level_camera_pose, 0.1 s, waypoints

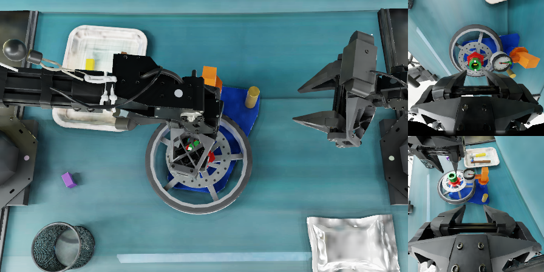R 170 595 232, -73 67 16, 22 0 98, 51. L -16 625 164, 0 100 -1, 27 1 96, 49. Camera 775, -1 96 28, 100 1 0
R542649308427567516522500598051 L496656291500600499527501596049

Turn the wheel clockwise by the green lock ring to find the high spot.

R543649308428567518522499597052 L496660291500600499527501596050
